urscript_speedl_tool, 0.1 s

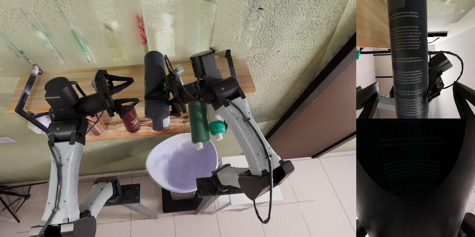R -81 478 337, -96 26 -12, 27 96 -1, 71. L -150 462 369, 91 4 41, 5 -100 -2, 97. Camera 884, -2 86 51, 100 2 0

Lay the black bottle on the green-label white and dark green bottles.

speedl(in_tool([0.000, 0.000, 0.000, 0.00, 0.00, 0.00]), a=5) # right
rq_move(176) # right
speedl(in_tool([0.040, -0.022, 0.112, 0.04, -0.02, -0.07]), a=5) # left
rq_move(0) # left
